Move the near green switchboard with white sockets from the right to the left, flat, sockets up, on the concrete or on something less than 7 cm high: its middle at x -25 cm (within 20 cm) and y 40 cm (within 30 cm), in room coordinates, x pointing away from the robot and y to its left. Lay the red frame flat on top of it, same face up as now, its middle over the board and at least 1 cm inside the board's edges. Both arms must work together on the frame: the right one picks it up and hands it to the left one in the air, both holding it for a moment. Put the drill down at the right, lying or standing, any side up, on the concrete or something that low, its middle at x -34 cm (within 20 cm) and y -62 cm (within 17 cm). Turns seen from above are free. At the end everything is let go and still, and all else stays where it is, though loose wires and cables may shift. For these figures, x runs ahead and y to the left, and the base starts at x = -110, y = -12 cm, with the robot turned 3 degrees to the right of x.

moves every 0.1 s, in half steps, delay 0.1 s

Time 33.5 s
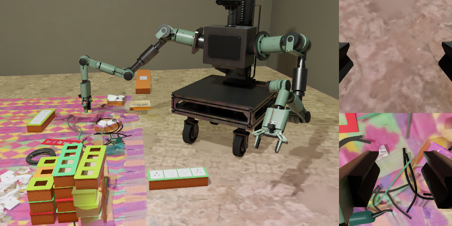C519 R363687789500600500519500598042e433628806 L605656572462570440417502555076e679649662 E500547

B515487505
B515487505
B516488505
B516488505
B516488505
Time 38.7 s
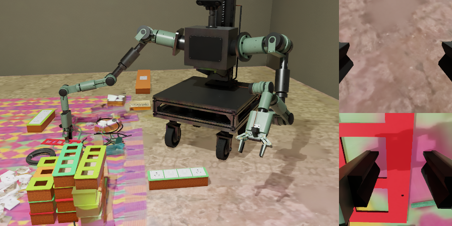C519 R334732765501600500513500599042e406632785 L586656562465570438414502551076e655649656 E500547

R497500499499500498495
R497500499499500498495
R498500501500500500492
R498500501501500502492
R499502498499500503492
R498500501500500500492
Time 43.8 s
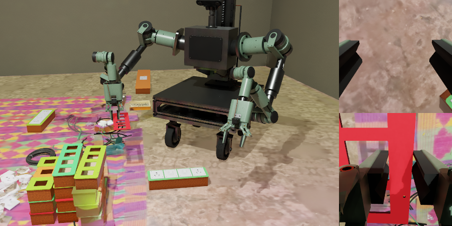C519 R431660681501600501402501478023e427628736 L569652581476588458414502552062e626640643 E500547

R604498412498456501500 L399470591533504481493
R604498415500456500500 L400472592532504480489
R604498415499456498500 L400472592530504481494
R604498412499456498500 L398478589528504484491e409424501
R604498412500456500500 L397484590526504485495e425426501
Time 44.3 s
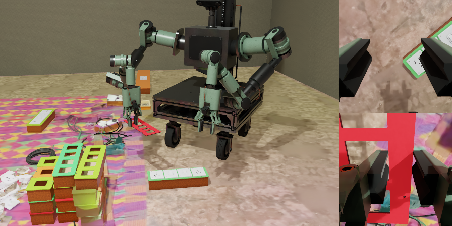C519 R458660658501600500419501441023e441620719 L542646605493599487416501554046e591621641 E500547

R599496419500460500500 L403494580517504490495
R591496426500462500500 L405502572510502494500
R569496443498472501500e565462464 L429508553505502497500
R548496459498482501500e552474478 L449506536e486476496
R524500482500492500500 L475504516e500486484
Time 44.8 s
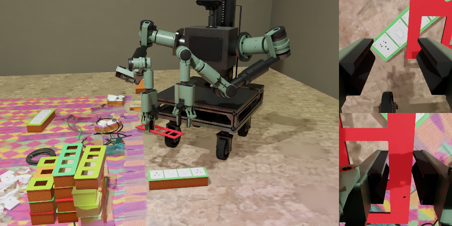C519 R480660640500600500443500418023e457608706 L520646624500600500417500556041e576609646 E500547

R507500496 L497502502
hold
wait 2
Le512490473
Le525480447
Le529474440
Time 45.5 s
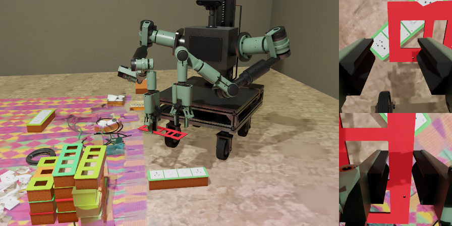C519 R482660639500600500445501417023e460607705 L518647625500600500417500556041e578606640 E500547

Le528470443
Le526464444
Le525460447
L500498496e523454451
L500498496e522450453
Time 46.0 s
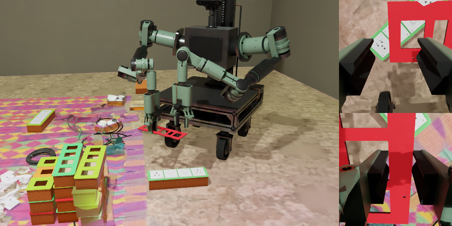C519 R482660639500600500445501417023e460607705 L518647625500600500417500556041e586597626 E500547

Le519448457
Le519444460
Le516440463
hold
hold
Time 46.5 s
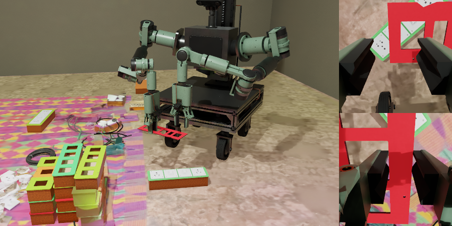C519 R482660639500600500445501417023e460607705 L518647625500600500417500556041e591585616 E500547

hold
hold
L500526500
L498550501
L501556502502498499500
L501552502
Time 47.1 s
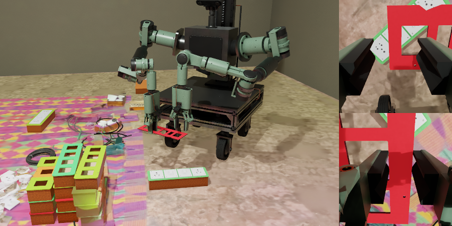C519 R482660639500600500445501417023e460607705 L518652624499600500417500556041e592586616 E500547

L501544502
L503538501
L500522500
L500508500
L500502500500500500460
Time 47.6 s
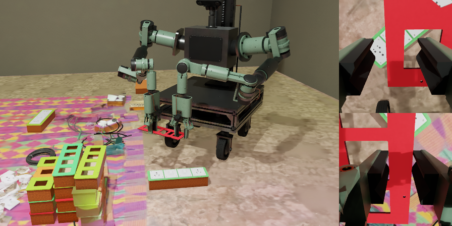C519 R482660639500600500445501417023e460607705 L518661624500600500417500555041e593591617 E500547

L500500500500500500460
L500500500500500500472
L500500500500500500484
L500502500500500500484
L500502500500500500484
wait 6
R500500500500500500520
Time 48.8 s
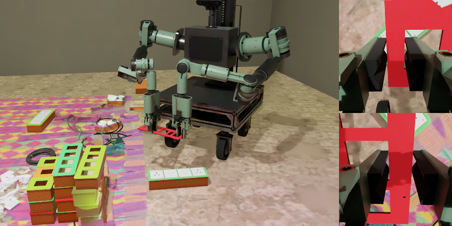C519 R482660639500600501445501417023e460607705 L518661624500600500417500555017e593591617 E500547

R500500500500500500520
R500500500500500500516
hold
hold
hold
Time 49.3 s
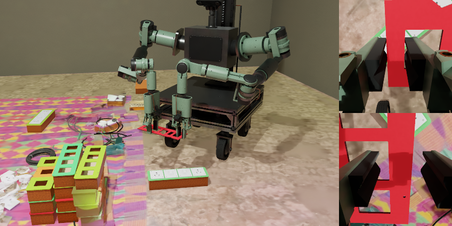C519 R482660639500600500445501417041e459607705 L518661624500600500417500555017e594592617 E500547

hold
R498478501 L509520504500494500490
R496454505 L518542508500488500490
R474462540500508500507 L549560525500468500490
R451480576500516500507 L574566539500448500490
R433502597500520500512 L585584542501444497490
R428514605500522500509 L584596540501444497490
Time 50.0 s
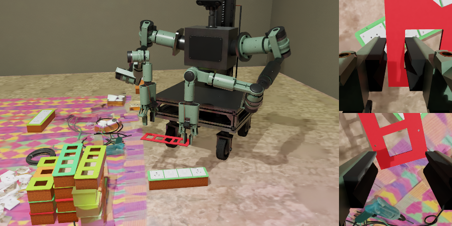C519 R475652649500600500439500421047e455611709 L528674631499600500404499528016e603604617 E500547

R428518609500522500513e458572569 L571602536500450500490
R428518609500522500509e459566571 L558606530500458500490
R427522607502524499513 L539582520502472499490
R427524607502524499509 L526560513502482499490
R431534605500524500511 L512530505500490500490
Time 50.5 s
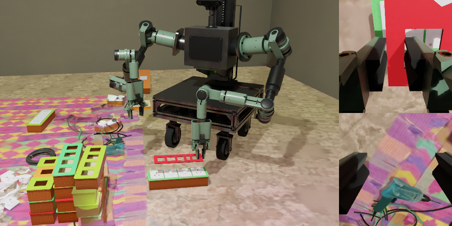C519 R456656677501600499424500435063e443628727 L543698638500600500401500489016e618622623 E500547

R431544603501524502507 L503508501
R436558598503524501508
R438570594502526499505e455546621
R443582587500526500505e464544632
R447590582500524500500
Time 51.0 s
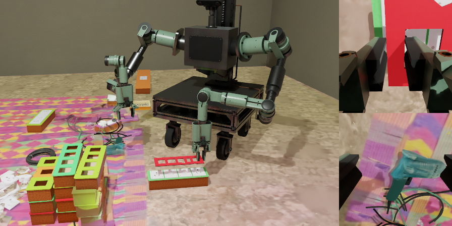C519 R439670702501600500411501455073e433641754 L544700639500600500401500487016e619623624 E500547

R452598577502524499500
R453600576503524501500
R457594570501524502500
R461588565500522500500
R473566550502516499500
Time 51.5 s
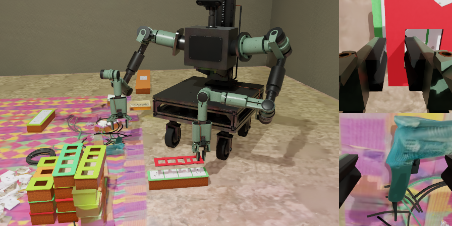C519 R427695720500600499403500475073e433649785 L544700639500600500401500487016e619623624 E500547

R481546536502512499500
R489522518
R498506508
hold
hold
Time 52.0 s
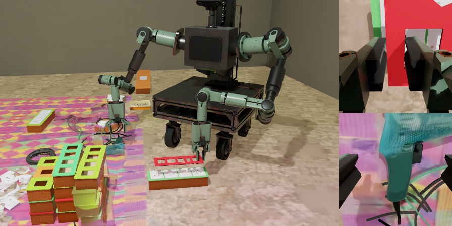C519 R424703727501600500402501483073e435649796 L544700639500600500401500487016e619623624 E500547

hold
L507518492
L514536483
L514548485
L510552490
L505540497
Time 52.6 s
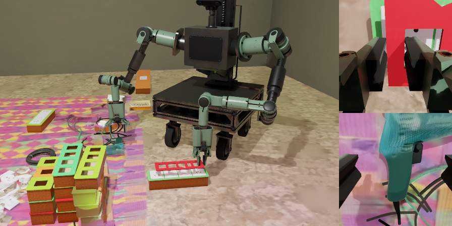C519 R424703727501600500402501483073e435649797 L545707636499600500401499487016e622625625 E500547

L503526501
L500518500
L500516500
L500510500
hold
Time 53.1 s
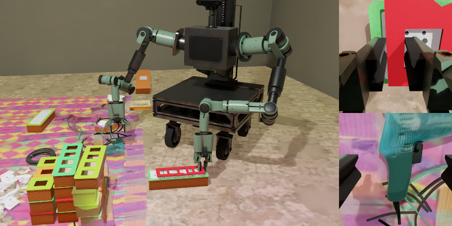C519 R424703727501600500402501483073e435649797 L546713635500600500401500487016e623626626 E500547

L500500500500502500519
L500500500500502500519
L500500500500500500517
L500500500500500500506
hold
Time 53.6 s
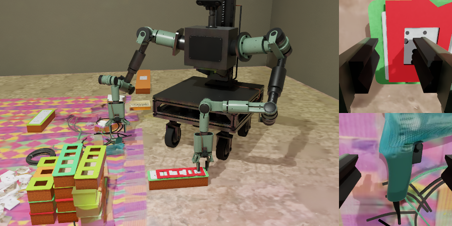C519 R424703727501600500402501483073e436649797 L546713635500600500401500487033e623626626 E500547

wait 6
R500528504 L500474500
R499554510 L502448499
R502572515 L516420491
R502580512 L530400481
R502574508 L545398470
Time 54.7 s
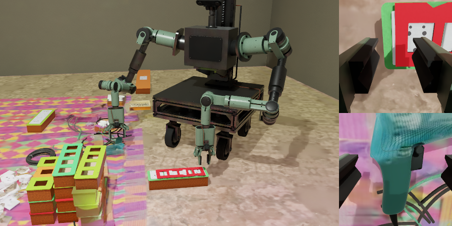C519 R422714728500600499401500483073e438650801 L549701635500600500401500488033e625624622 E500547

R500566504 L555404467
R500558500 L544430473
R501552502 L532452480
R501530502 L516476491
R500508500 L503494498
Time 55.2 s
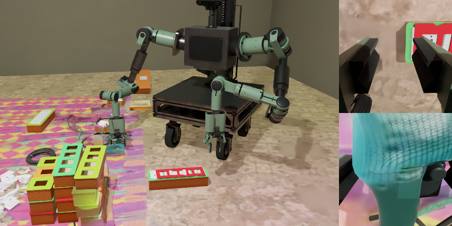C519 R423729729501600499401501483077e442651804 L559682628500600500401500488033e632617614 E500547

hold
hold
R499502498501498502460
R499502498501498502460
R497502502499498503460
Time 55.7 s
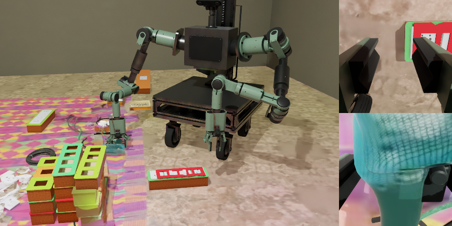C519 R424729729502600500401502483065e442651804 L559681629500600500401500488033e632617614 E500547

R490498503499500503460
R495498503501500502460
R498500501501500502460
hold
hold
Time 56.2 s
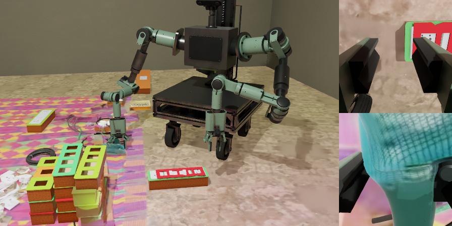C519 R424729729501600500402501482058e442651804 L559681629500600500401500488033e632617614 E500547

hold
hold
R498478501
R498456501
R497432499
R500416496
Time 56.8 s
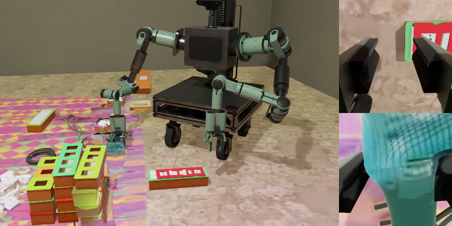C519 R424724731500600502402501483058e441650804 L559681629500600500401500488033e632617614 E500547

R498426497
R500442496
R500470496
R500490496
hold
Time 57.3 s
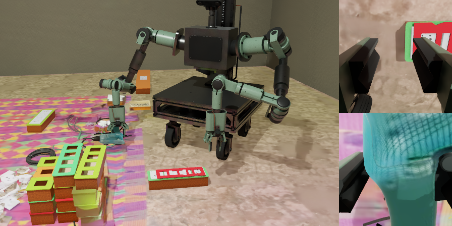C519 R423710731500600501402500482058e437649802 L559681629500600500401500488033e632617614 E500547

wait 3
R513500523499496498490
R525498545499490498490
R541498578500484500490
R552500601500480500490
R559500614500476500490
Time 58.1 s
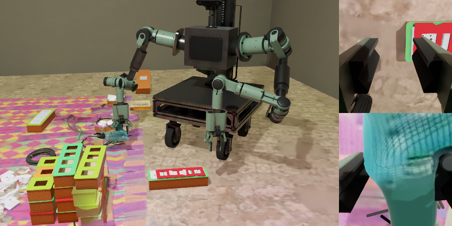C519 R430709742501600500403501474058e440647814 L560681628500600500401500488033e633617614 E500547

R562498619500476500490
R565498624502476499490
R566500626502476499490
R564498622502474499490e521404635
R564498622502474499490e521376628
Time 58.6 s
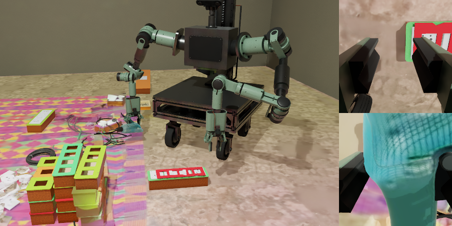C519 R446708772501600500412500453058e448631849 L560681628500600500401500488033e633616614 E500547

R563498625500476500490
R564494627500476500490 L500496500
R564494627502476499490
R564494622502476499490
R565494624502476499490
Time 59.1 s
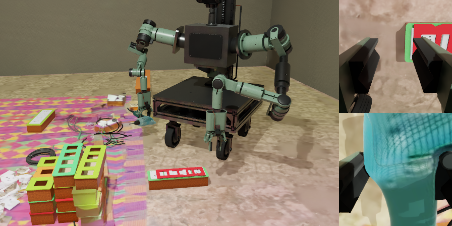C519 R461708803500600499425500434058e455597876 L560681628500600500401500487033e633614615 E500547

R565494624500476500490
R563508621502476499490
R560520615502478499490
R542554580500486500490e533484507
R527582549502492499490
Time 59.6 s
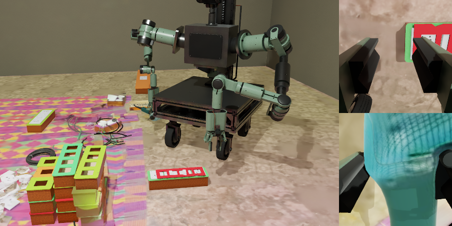C519 R476711834500600500441500419058e460572885 L560681628500600500401500487033e633614615 E500547

R514576517
R507558508
R504536500
R503522501
R502516499
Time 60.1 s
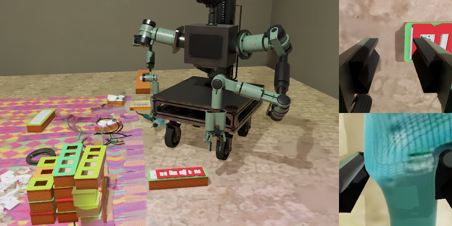C519 R479726838500600500442500418058e464580884 L559681628500600500401500488033e633614615 E500547

R503516498
R500500500500500500490 B500500500
R500500500
R506494503
R504494500
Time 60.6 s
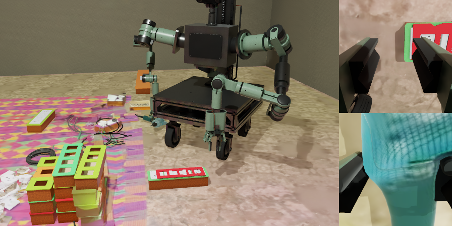C519 R478727838499600500442500419058e465581884 L559681628500600500401500488033e633614615 E500547

R503496501
hold
hold
hold
R502500499499500498519
R502500499499500498519
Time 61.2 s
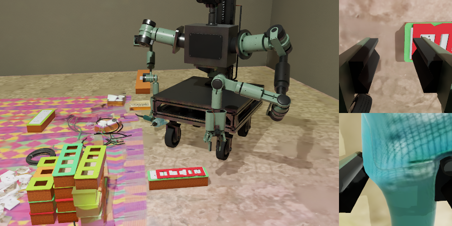C519 R479727838499600500442500419058e465580884 L559681628500600500401500488033e633614615 E500547

R502498499500500500518
R499500503502500499508
hold
hold
hold
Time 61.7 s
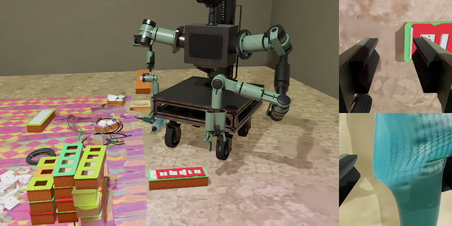C519 R479726838501600500441500419075e464579884 L559681628500600500401500488033e633614615 E500547

R501470502
R501440502
R500410504
R497388504
R498406505
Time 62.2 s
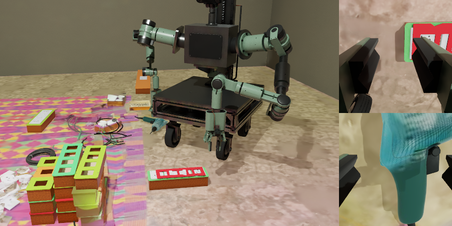C519 R480712837501600499442500419075e463570886 L559681628500600500401500488033e633614615 E500547

R498432505
R497466504
R499490503e510488501
Re512498500
hold
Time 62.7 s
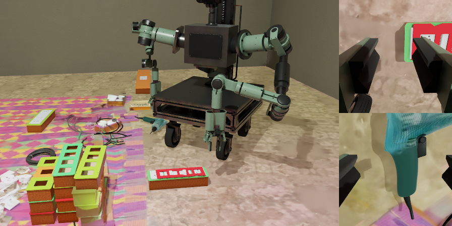C519 R479700838501600500442500418075e462557887 L559681628500600500401500488033e633614615 E500547

hold
hold
hold
hold
hold
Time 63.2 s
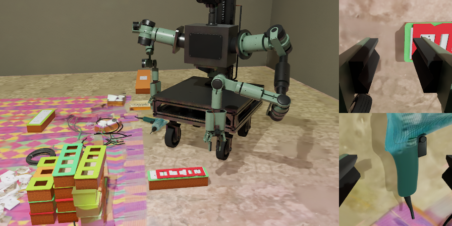C519 R479700838501600500442500418075e463557887 L559681628500600500401500488033e633614615 E500547

hold
hold
hold
hold
hold
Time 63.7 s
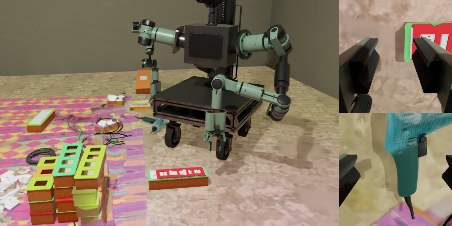C519 R479700838501600500442500418075e463557887 L559681628500600500401500488033e633614615 E500547

hold
hold
hold
hold
hold
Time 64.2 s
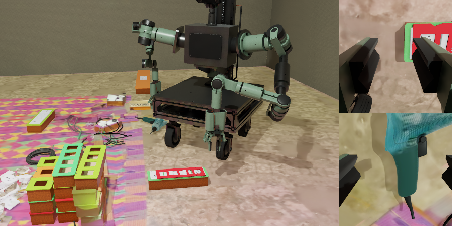C519 R479700838501600500442500418075e463557887 L559681628500600500401500488033e633614615 E500547

done
